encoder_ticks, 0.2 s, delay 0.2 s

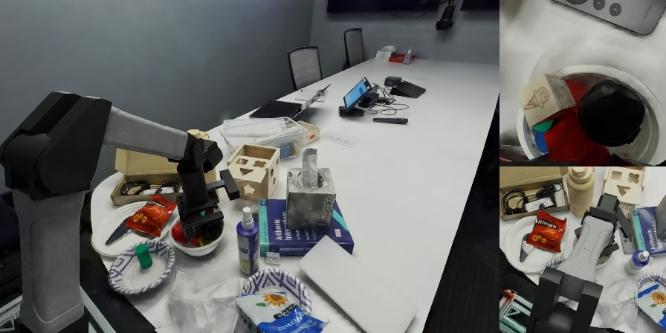R joints 12 111 77 -49 -2 43, 332 107 68, 10 6 -99, -51 -86 -10, 68. Camera 60 -347 558, 65 55 -52, 63 -78 -3
2183,3314,2919,1493,2023,2535,68

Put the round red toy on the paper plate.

2191,3316,2900,1497,2028,2540,68
